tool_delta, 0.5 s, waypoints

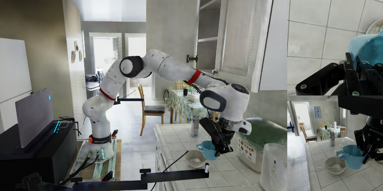R 346 469 757, -7 97 25, -26 -25 93, 4. Camera 646, 0 24 97, 100 0 0

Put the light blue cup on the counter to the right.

R472428591501499503496
